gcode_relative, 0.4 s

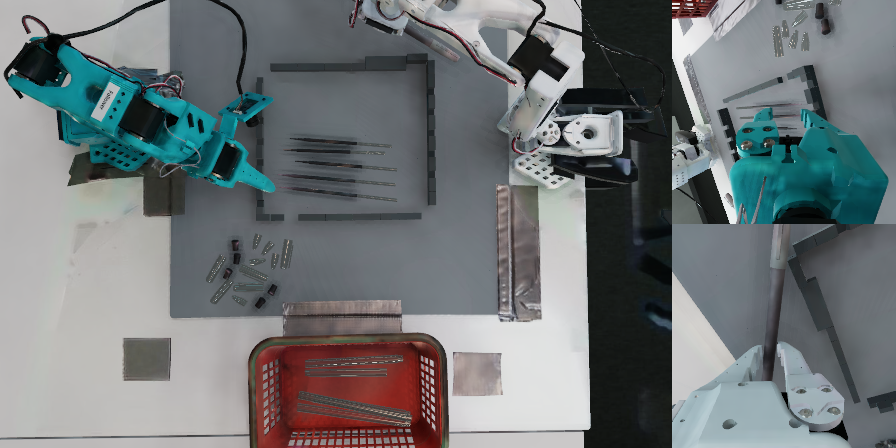R 118 -42 56, 5 6 -100, -93 36 -3, 9. L -67 84 61, -28 -57 -77, 23 74 -63, 25. Camera -117 -19 865, 1 2 -100, 5 -100 -2

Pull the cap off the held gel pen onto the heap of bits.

T1 G91 G1 X-18.1 Y9.3 Z7.4 A5.5 B0.2 C-14.5 S0.0
T2 G91 G1 X0.0 Y0.0 Z0.0 A0.0 B0.0 C0.0 S25.5
